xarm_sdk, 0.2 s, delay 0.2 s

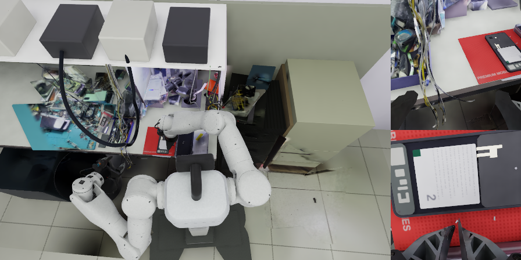R 395 138 23, 2 9 -100, 97 -25 0, 10. L 260 410 154, 76 -30 -58, -38 -92 -2, 82. Camera -175 -7 1257, 47 0 -88, -5 -100 -2
right.set_servo_cartesian([395.3, 137.8, 23.0, -179.8, -5.1, 75.2])
right.set_gripper_position(101)
left.set_servo_cartesian([259.9, 410.0, 154.5, -178.2, -54.6, -23.8])
left.set_gripper_position(850)

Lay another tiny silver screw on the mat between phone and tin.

right.set_servo_cartesian([395.9, 136.4, 42.6, -179.9, -5.2, 75.2])
right.set_gripper_position(91)
